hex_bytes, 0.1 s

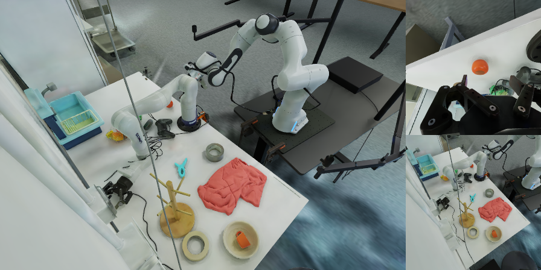R -161 952 1180, -62 77 -15, 27 3 -96, 88. Camera 1049, 0 76 65, 100 0 0

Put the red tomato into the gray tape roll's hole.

7FB7FE8047FF7F7801004
